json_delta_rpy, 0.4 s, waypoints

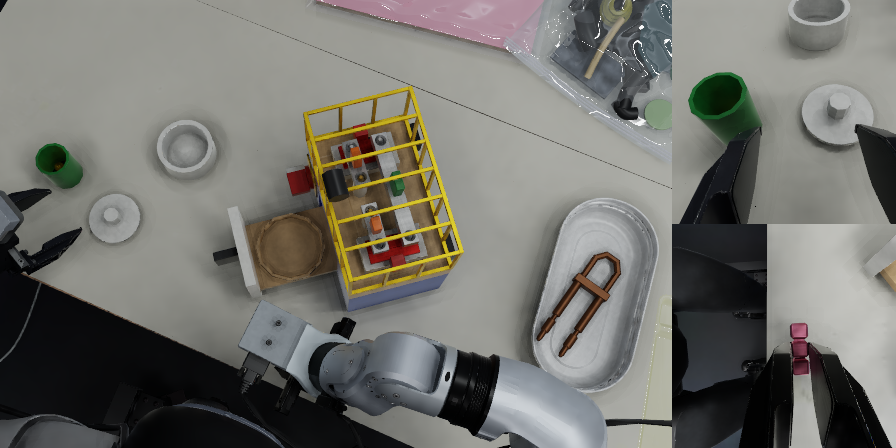R 159 28 61, -2 51 -86, 100 -5 -6, 9. L 214 329 53, 78 -39 -49, -46 -89 -4, 55. Camera 101 -53 940, 24 9 -97, 37 -93 0

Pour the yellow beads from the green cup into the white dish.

{"right": {"position": {"x": 12.0, "y": 41.3, "z": -20.7}, "rotation": {"roll": -3.1, "pitch": -2.0, "yaw": 6.9}, "grip": 0.00}, "left": {"position": {"x": 3.8, "y": 12.3, "z": 8.3}, "rotation": {"roll": -2.8, "pitch": -5.4, "yaw": 8.3}, "grip": 0.68}}
